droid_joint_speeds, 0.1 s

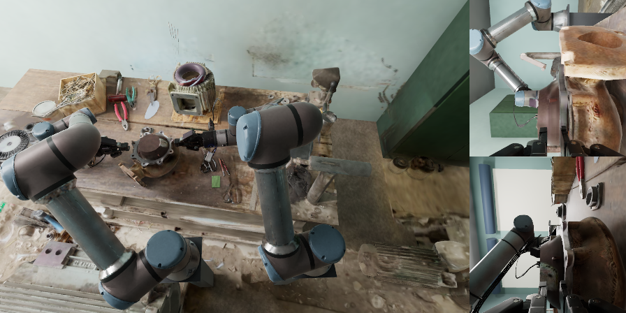R joints 105 -52 98 -42 10 88, 459 276 121, -8 100 -1, 0 -1 -100, 17. L joints 128 -38 70 -32 -143 90, 449 503 118, 3 -100 0, 0 0 -100, 17. Camera -160 26 1009, 52 0 -85, -3 -100 -2

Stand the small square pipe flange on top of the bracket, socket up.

[-0.01, -0.01, 0.01, 0.00, -0.01, 0.00, 0.81, 0.01, 0.01, -0.03, 0.02, 0.01, 0.00, 0.81]
